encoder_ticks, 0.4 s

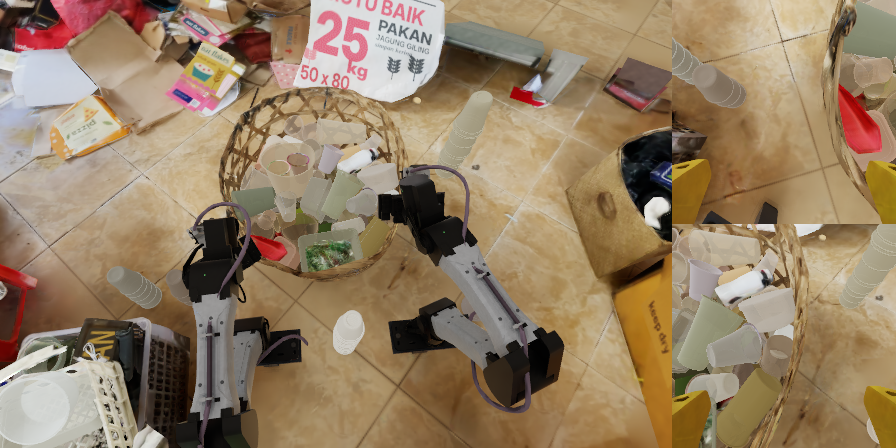R joints 19 52 48 -37 17 14, 282 -174 410, 77 -4 -64, -5 -100 1, 93. L joints 2 41 47 -65 -14 -23, 179 269 373, 49 27 -83, 50 -87 1, 93. Camera -168 29 1166, 47 -3 -88, -8 -100 -1
2259,2644,2591,1622,2242,2208,93,2070,2518,2581,1313,1886,1781,93

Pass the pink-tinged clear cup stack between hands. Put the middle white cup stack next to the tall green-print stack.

2717,2513,2539,1414,2477,2492,94,2492,2726,2579,1525,2069,2074,94
